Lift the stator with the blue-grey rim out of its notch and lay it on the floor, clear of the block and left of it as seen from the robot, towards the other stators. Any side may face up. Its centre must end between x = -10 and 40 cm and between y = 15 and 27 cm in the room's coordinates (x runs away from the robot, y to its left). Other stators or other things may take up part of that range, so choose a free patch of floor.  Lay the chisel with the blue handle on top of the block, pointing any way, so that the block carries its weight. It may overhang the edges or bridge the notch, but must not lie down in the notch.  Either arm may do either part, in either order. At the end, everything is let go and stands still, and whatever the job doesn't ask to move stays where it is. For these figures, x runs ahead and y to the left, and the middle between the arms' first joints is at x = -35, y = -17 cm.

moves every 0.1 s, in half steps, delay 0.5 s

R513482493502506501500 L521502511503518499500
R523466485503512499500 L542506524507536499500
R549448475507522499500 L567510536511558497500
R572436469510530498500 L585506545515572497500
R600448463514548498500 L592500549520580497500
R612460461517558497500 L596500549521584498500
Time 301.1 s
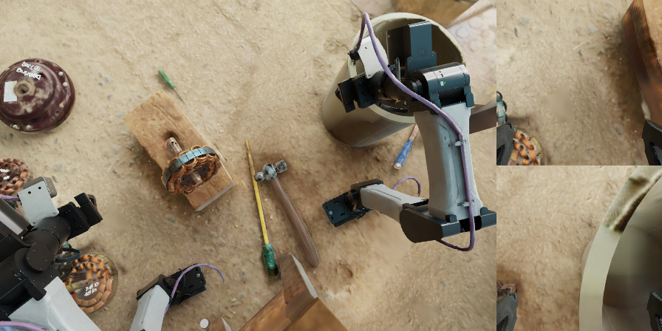C581 R562666324481590540591500542090 L401665251480588543590499544090

R621474461517566497500 L597502547522586496500
R627488462517570497500 L599506548522586496500
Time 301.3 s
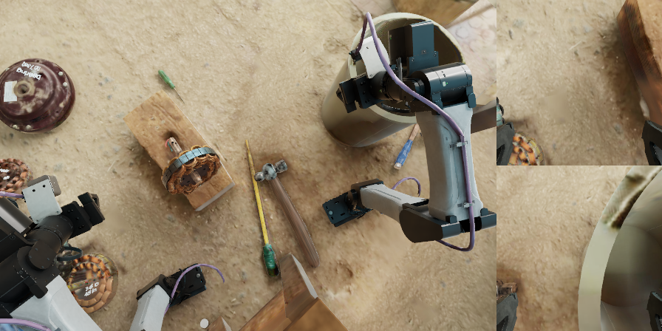C581 R564664324482590540591500541090 L403666253484588544593498537090

R628498460516570499500 L596510549522586496500
R625498458519570498500 L598518550521586495500
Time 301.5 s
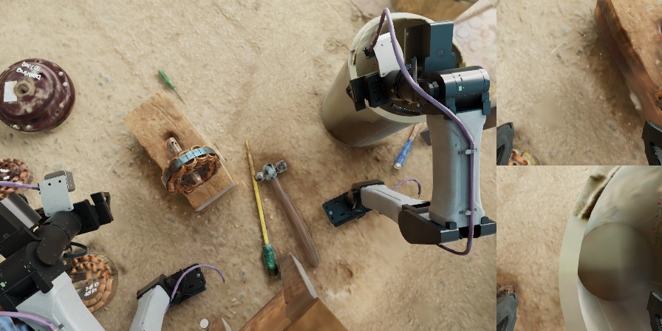C581 R570660323486588545595499532090 L408668256493587548598496522090

R618496450524568497495 L596522549520586492500
R611496445527566496495 L597522547520586492500
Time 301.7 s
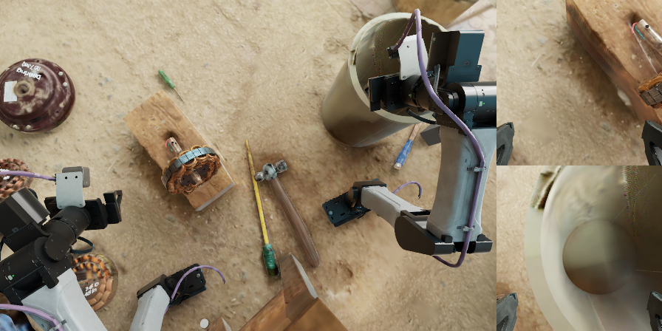C581 R579656320494586551599497517090 L415669260504586552600495502090

R609496437527566496493 L596522545521586490500
R606496437528562494495 L597520543522586491500
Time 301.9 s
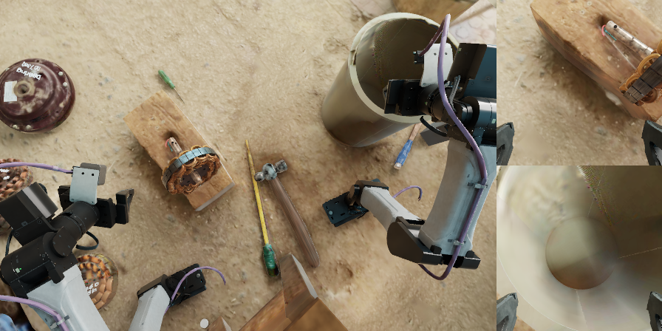C581 R590656316505584554600496497090 L422669263515583554598494482090

R568492468522538496500 L571506527520562492500
R531490496516512495500 L544490516517538493500
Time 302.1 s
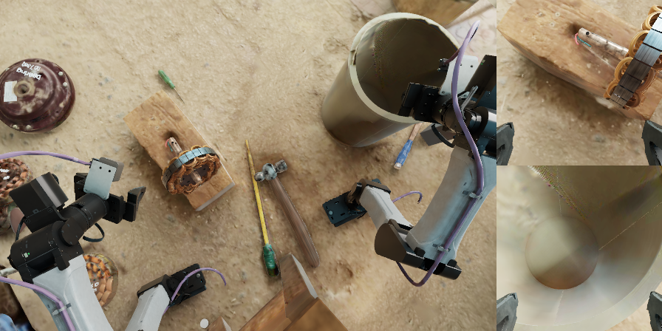C581 R601657311517582555597496476089 L428672267526581552592494462090

R504486518511494497500 L522474505514520494500
R501488516508494497500 L517474502512512495500
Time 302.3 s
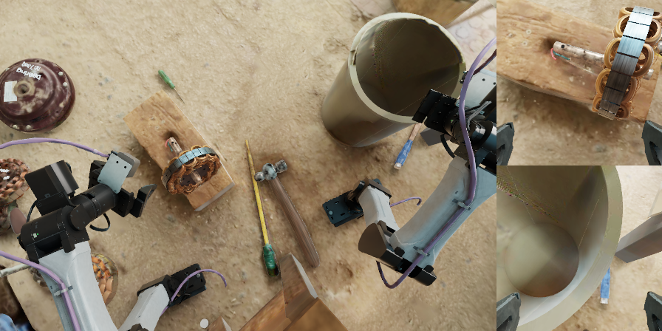C581 R610658305530579553590496456085 L435675271538580547583494444090

R501490512506494496500 L515478501507510495500
R501492512506496496500 L513482500505508494500
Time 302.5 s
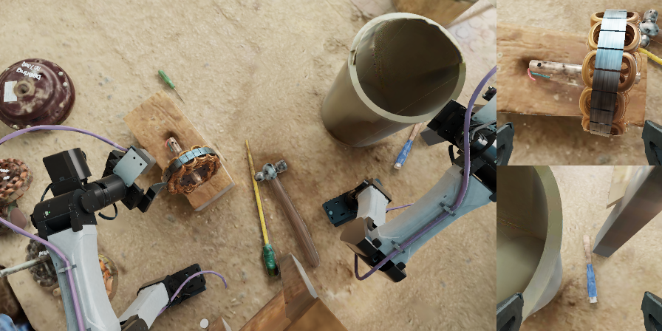C581 R619658298542576550578498438082 L441679274548578540570494429090

R500492509505496498500 L512484499503506495500
R500496504 L511492497500504496500
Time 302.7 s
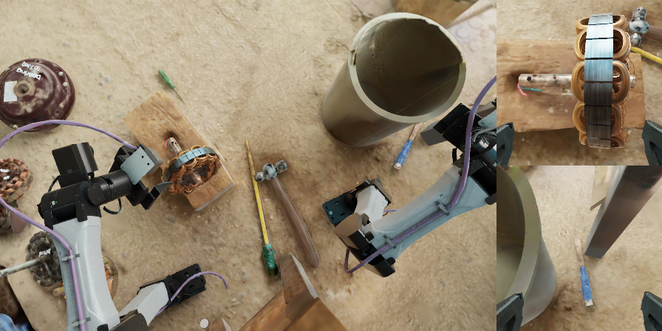C581 R621658297544574550576499435081 L443679275551577539564496423090

L506500496
L504502497
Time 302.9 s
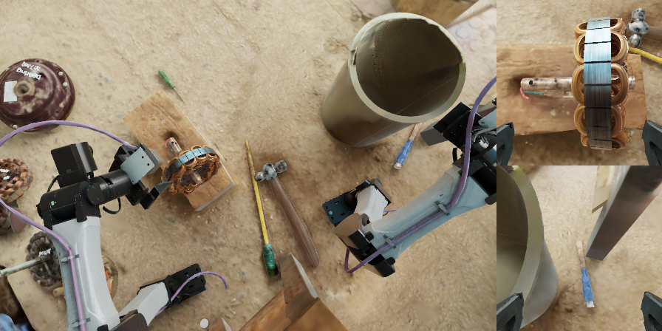C581 R621657297544574551576499435081 L444678276552576539563497422090

hold
hold
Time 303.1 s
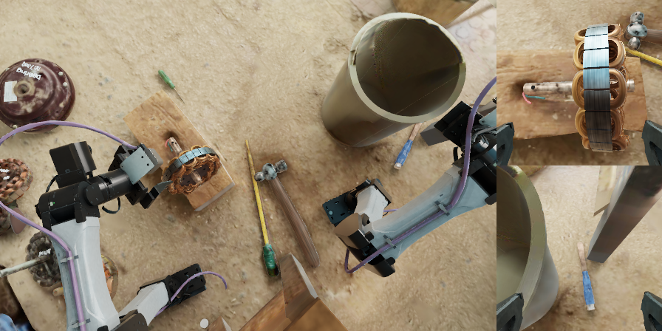C581 R621657298544573553577499436081 L444677276553575540561499421090

hold
hold
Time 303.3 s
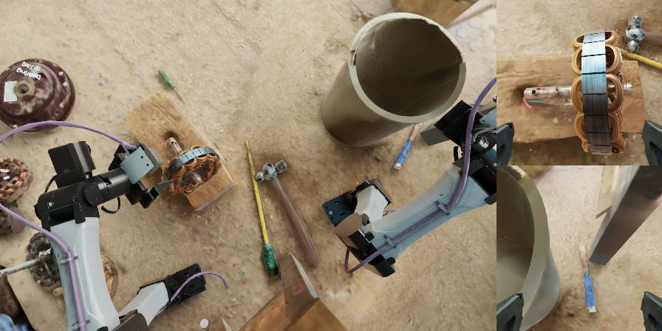C581 R621657299544572554578500437081 L445676276554574540560499420090

hold
hold
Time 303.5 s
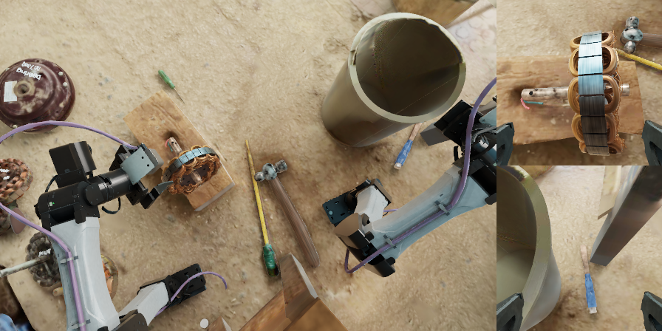C581 R621656299543572554578500438081 L445676276555574540560498420090

R506516485497498501494
R512532472496496503494
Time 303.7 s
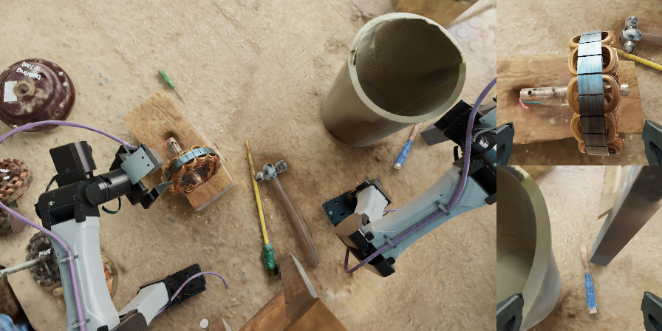C581 R621656299543572554578500438081 L445676276555574539560498420090

R517564457494492504486
R517584455493484505489
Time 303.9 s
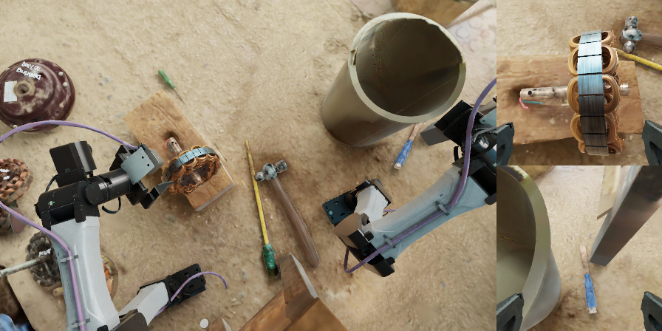C581 R621656299543572554578500437081 L445676276555574539560498420090

R507606472495478504491
R501616494496472503500
R495620513498472499500
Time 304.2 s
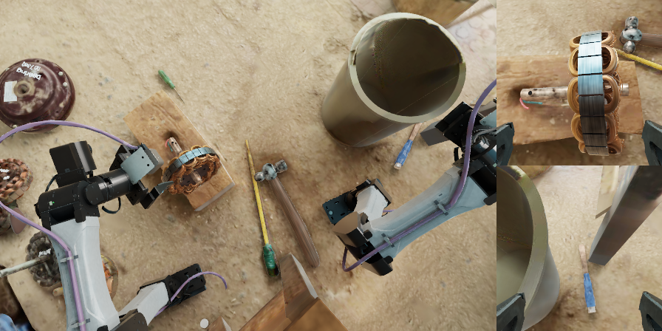C581 R622658297544572553577500436078 L445676276555574539560498420090

R499618520499476497500
R506616519500482496495
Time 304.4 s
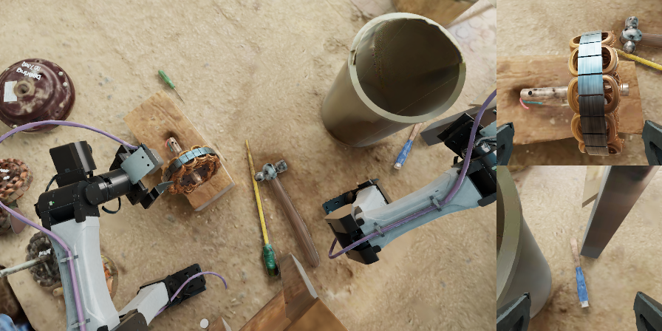C581 R625664292544575550575500434069 L445676276555574539560498420090

R510616521500484496495
R511616522500486496495
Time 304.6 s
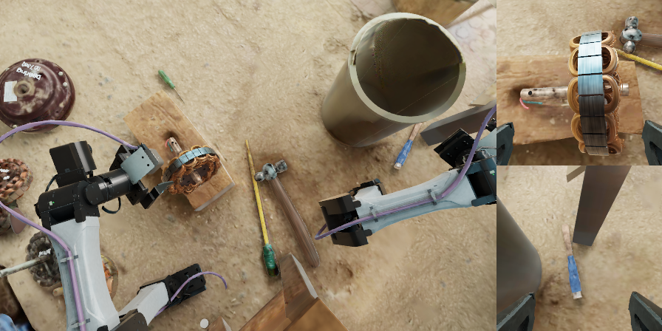C581 R626674288540578548576502435064 L445676276555574539560498420090

R511616522501486494500
R513572518502490492500
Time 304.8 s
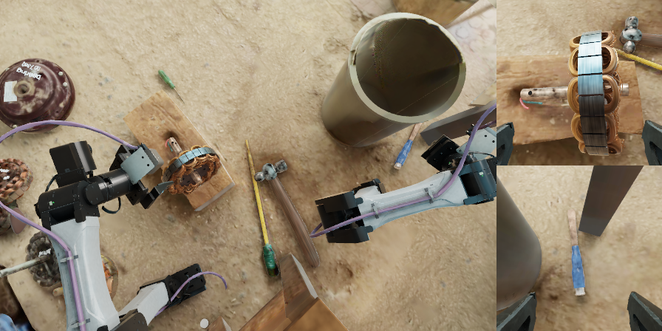C581 R624686288534580550580503440063 L445676276555574539560498420090

R517526515503494490500
R519490516504494488500
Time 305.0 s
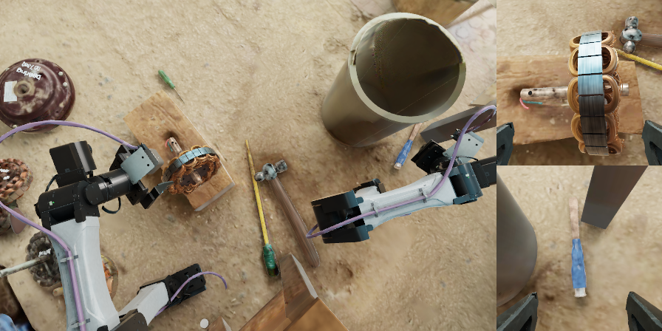C581 R624697288532581550582503443060 L445676276555574539560498420090

R510488512504496493500
R503494508
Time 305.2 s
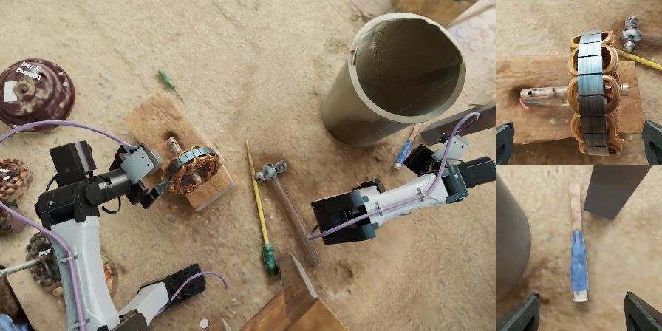C581 R623708289529582550583504445057 L445676276555574539560498420090

R499494506
R497498505
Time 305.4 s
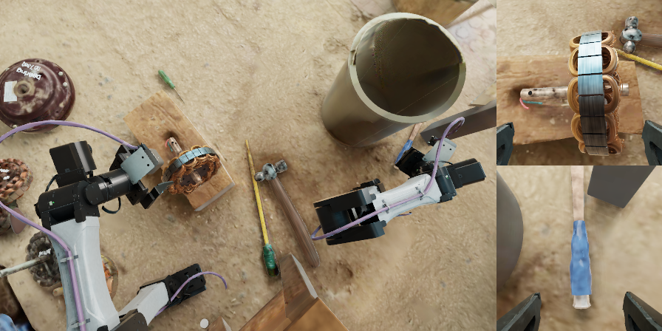C581 R623716289528582550584504446057 L445676276555574539560498420090

R495496504
R498496504
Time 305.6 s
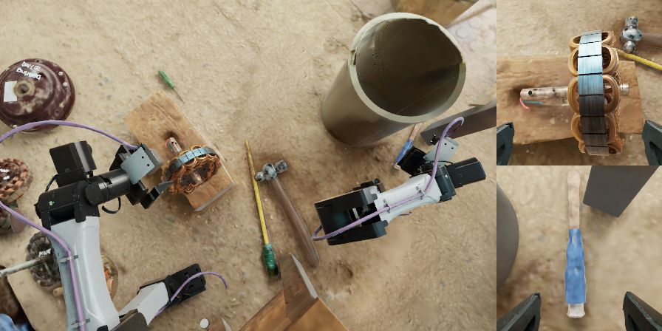C581 R625715290530581551585502447057 L445676276555574539560498420090

R499496502
hold
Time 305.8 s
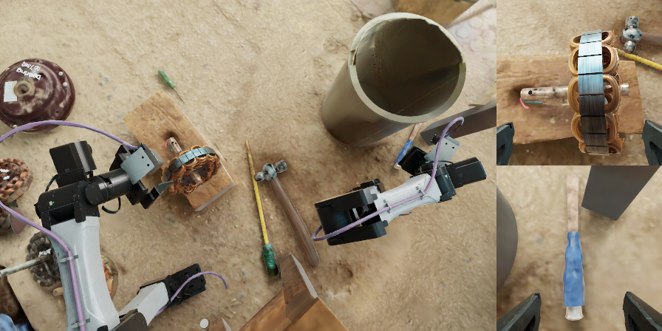C581 R626715291531580551585501447057 L445676276555574539560498420090

hold
hold
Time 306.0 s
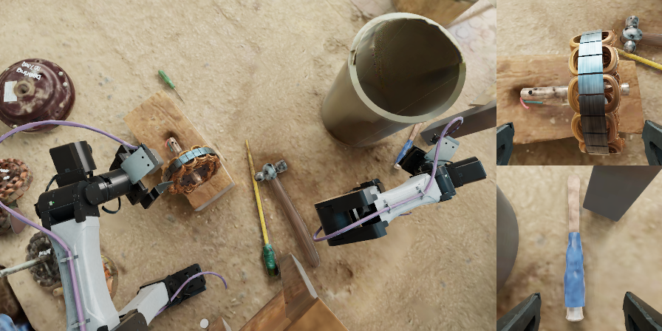C581 R625715291531580551585501448057 L445676276555574539560498420090

hold
hold
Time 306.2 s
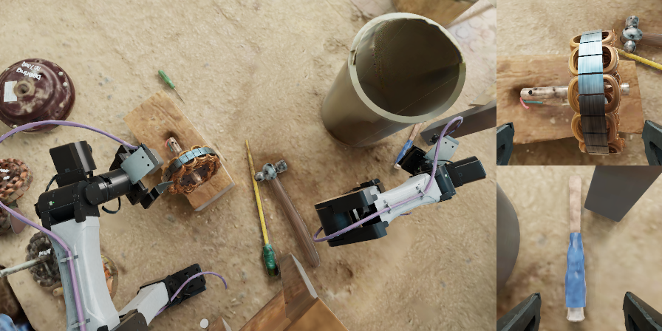C581 R625715291530580551585501448057 L445676276555574539560498420090

hold
hold
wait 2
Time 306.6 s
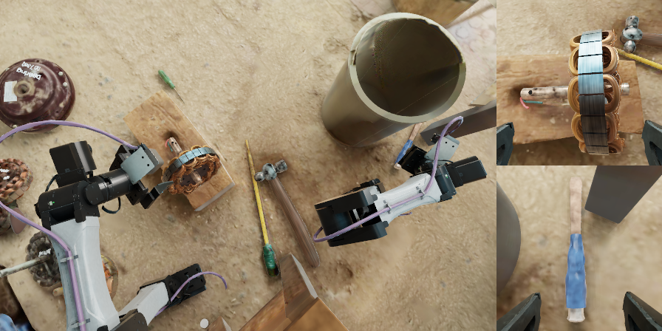C581 R625715291530580552586501448057 L445676276555574539560498420090

R505520507497500505500 L514508503496500500500
R508538515495500511500 L529518506489500499500
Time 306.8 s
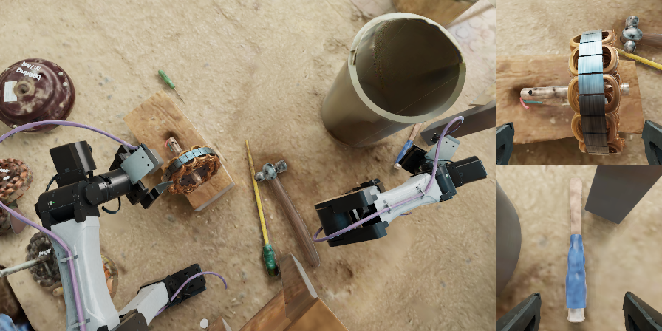C581 R625714291530580552586501448057 L445676276555574539560498420090

R513564527491500513493 L543536508480500499500
R519578530488502514493 L545554514475500501500
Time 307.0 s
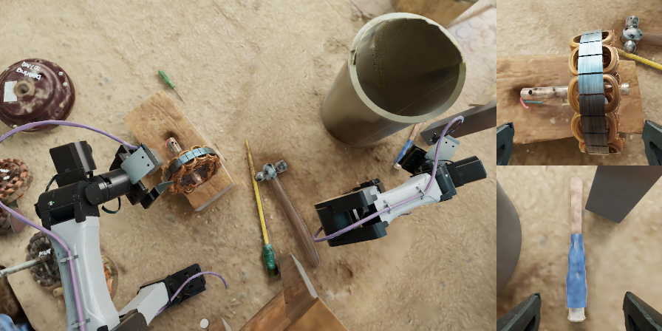C581 R625714291530580552586501448057 L445676276555574539560498420090

R518560518492506507500 L528544512481496502500
R517560511491508504495 L520546513483496503490
R517562511492508503495 L518546509483494503490
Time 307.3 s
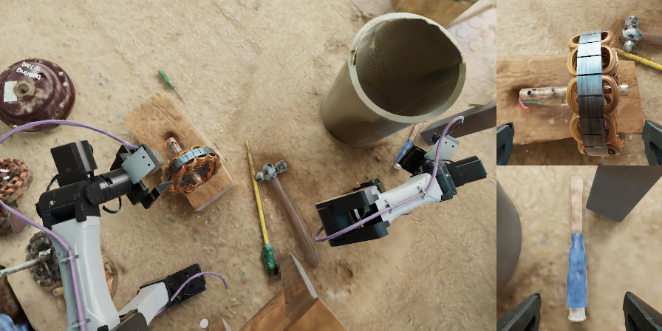C581 R625716292528581552586503449057 L446676276555574538560497420090

R511564510493506505495 L522552509481496502482
R507558504494506504500 L523558507479496501487
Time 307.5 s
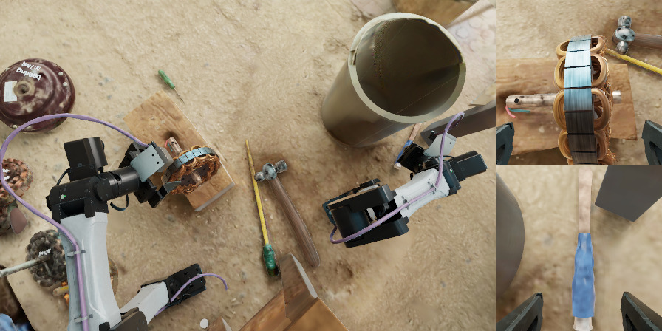C581 R625720295521584550587507451052 L451679276556576533558493419090

R507536499495506497500 L513542505486496502493
R508528502496506494500 L504528500490496502500
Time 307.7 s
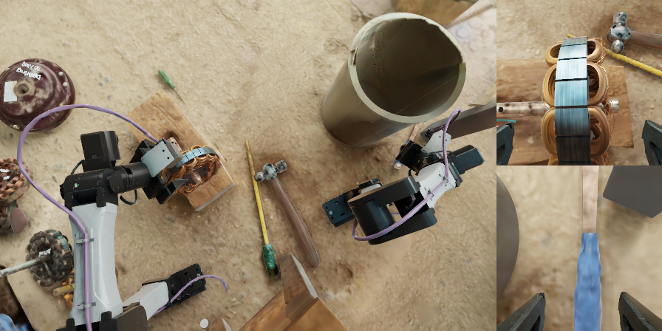C581 R626726297517586548587511451049 L454682278556578529558489419088

R502526496495504497500 L499516497
R497522492496504500500 L497512496
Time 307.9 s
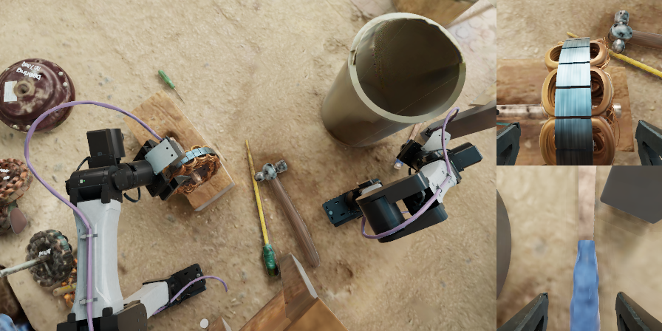C581 R627730298515587547586512451046 L456684279555579526558486420078

R495518488496504500460 L497512496497498501460
R495516488496504500460 L497512496498500499460
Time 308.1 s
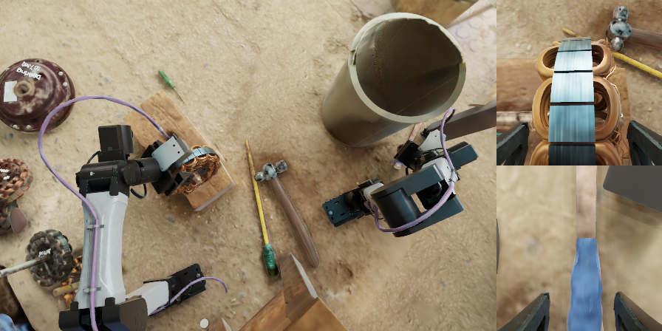C581 R627733299514588546586513450044 L458688279555580523558483420069

R493516487496504500478 L499512497498500499460
R493516487495504502478 L496510498499500502468
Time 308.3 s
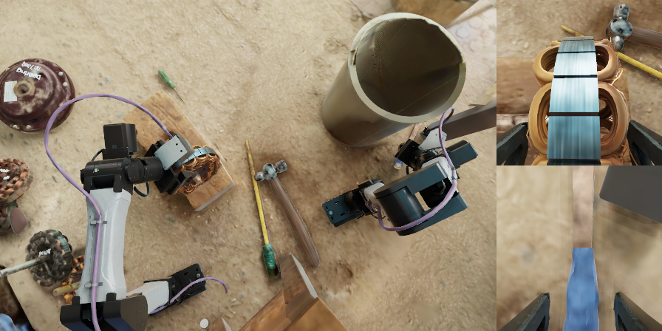C581 R628734300515587546586512450044 L458689280555581522558482421068

R491516487495504502478 L496510498499500502468
R489516486494504504490 L496510498499500502468
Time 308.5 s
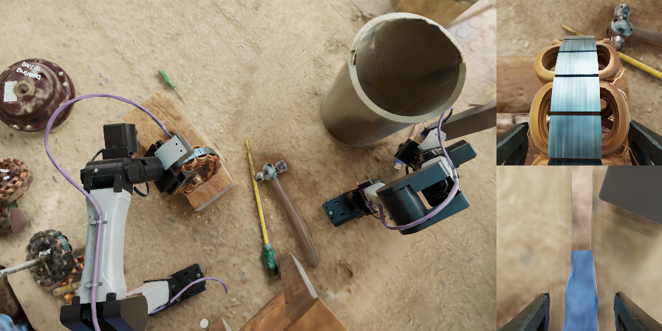C581 R628735300515587547586512450033 L458689280554581522559481421060

R485496481493504505490 L500494496503500504490
R481474477493502505490 L503478490507500508490
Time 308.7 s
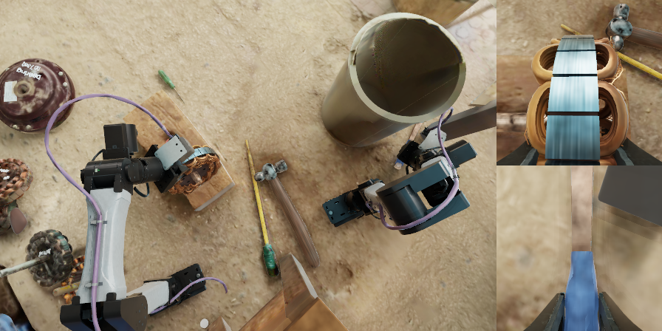C581 R629735300516587547586511450023 L458689279555581521559481422033

R476438472493502505490 L507456486512500511490
R481402477 L510436480518500514490
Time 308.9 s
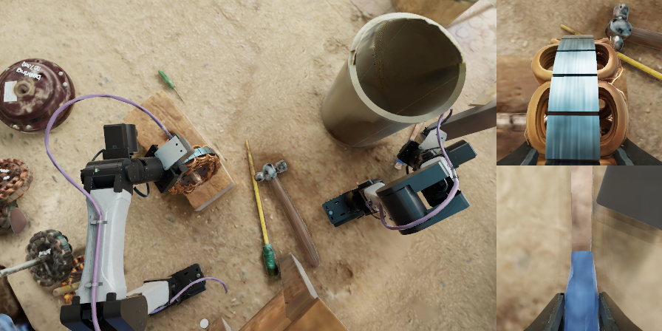C581 R629735300517586547586511450023 L458689279555581521559480422033

R488366485505498496490 L508408475522500514490
R487350486509496491490 L508380471529500513490
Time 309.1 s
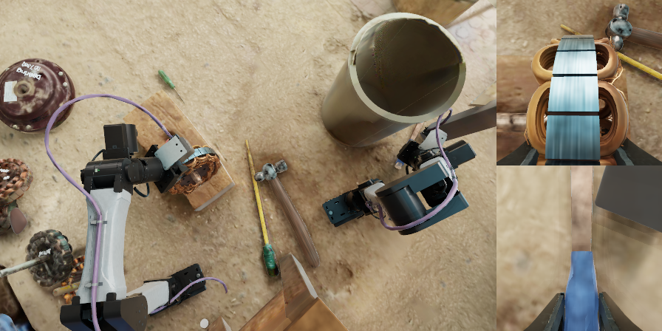C581 R629735300518586548586510449023 L458689279555581521559480422033

R473348486509496491490 L499350462534498513490
R469396491507494499490 L499352466533498506490
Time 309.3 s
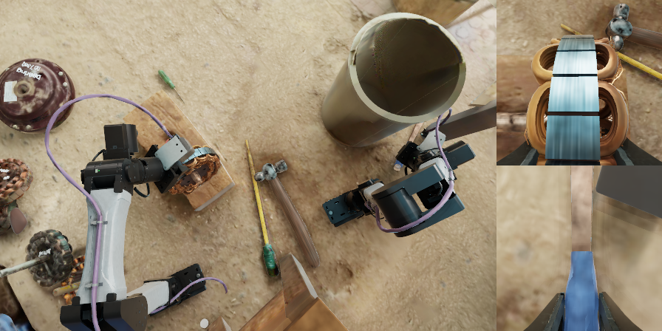C581 R627734298516588545585510448023 L459689279554581521559481422033

R472442497505494503490 L502360474535498498490
R472432497505494503490 L512346472542502492490
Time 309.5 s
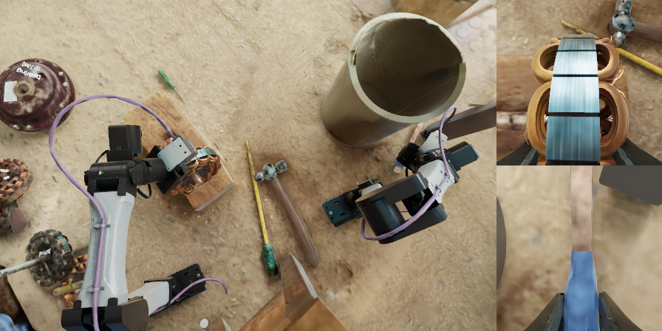C581 R626727296517588544584510447023 L459689279550584521559485421033

R481436502507494499490 L520354483542504488490
R495436506510494494490 L523356489544504484490
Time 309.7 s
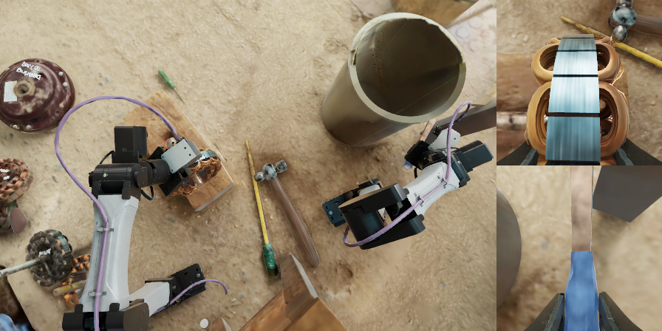C581 R626715295522586545584506446023 L460688277545587521559489420033

R500456509511494492490 L527364496545504483490
R497472510509494496490 L527372500544504480490
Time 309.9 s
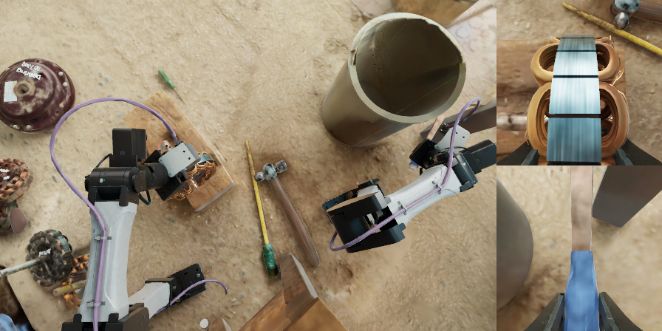C581 R625707294524585546584505446023 L457686274539590520560492421032

R503470513509494496490 L527376509546504481490
R504470513510494494490 L528374516548504482490
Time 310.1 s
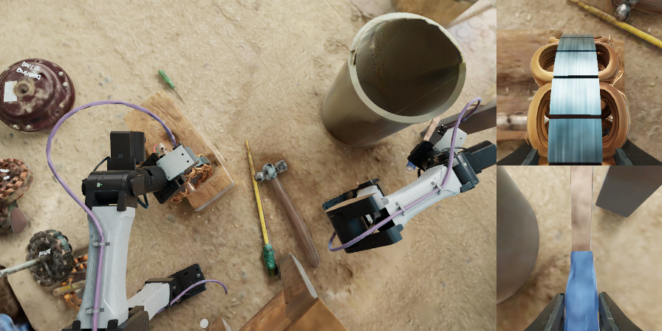C581 R622706293521587545584507446023 L456684272536591520561493421032

R505470512510494494490 L528378519548506482490
R506478510507496495490 L528394516543506482490
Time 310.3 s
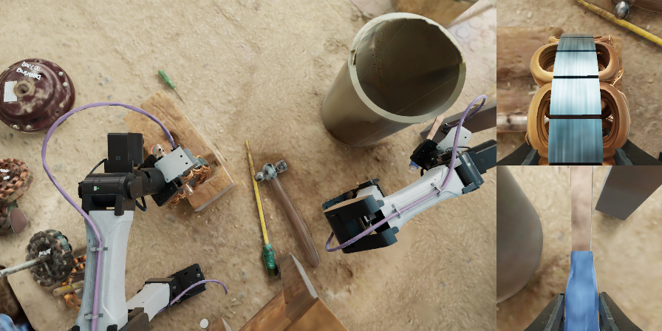C581 R622703292522586545584507446023 L456682271535592519561493421032

R502488505 L525422513533506483490
R500496504 L523454512521506486490
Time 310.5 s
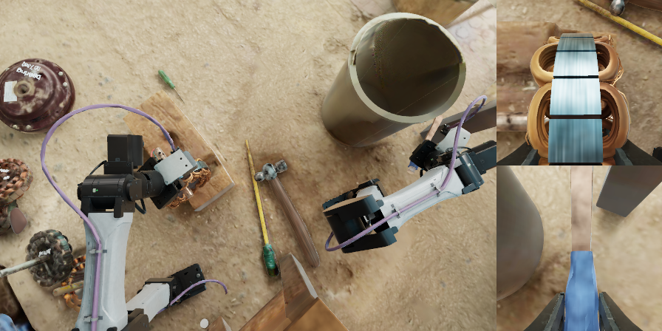C581 R622703292521587545584507446023 L456682269535592518562492422032

L517478515512504490490
L508494520507502495490
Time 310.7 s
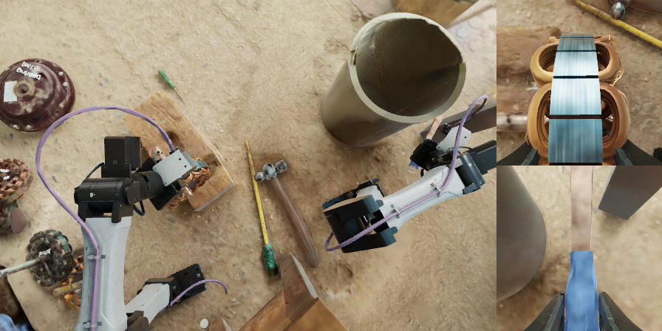C581 R622701293521586547585508448023 L456678270535591522562496422032

L503498520505502498490
L502498519
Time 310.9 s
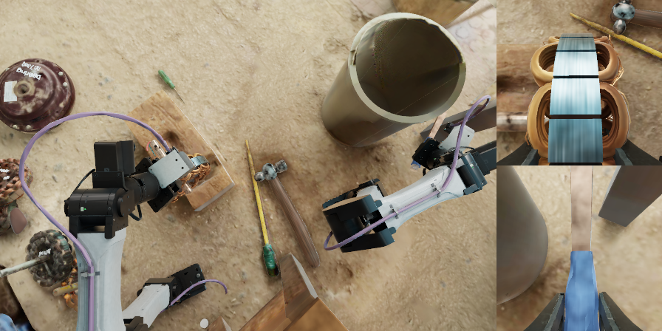C581 R622699293522585549585508449023 L457671270537588531561502421032

L501498516
L502500514
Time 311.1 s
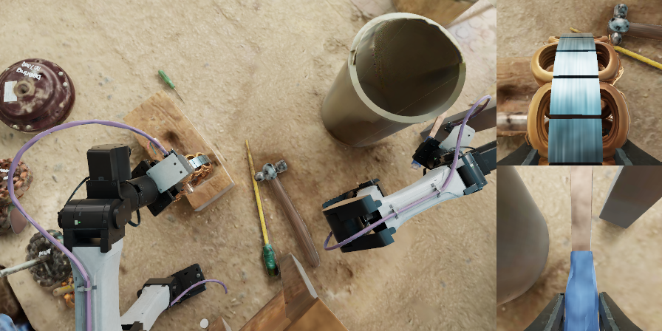C581 R622699294522584549586508449023 L458667269541585534561503421032

L501502512
L501502507
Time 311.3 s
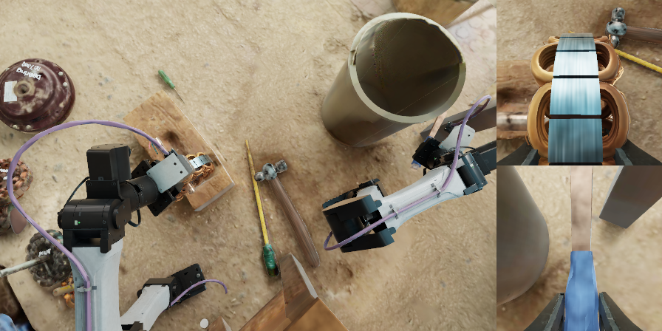C581 R622699294522584549586508449023 L459667269542584534560502420032

hold
hold
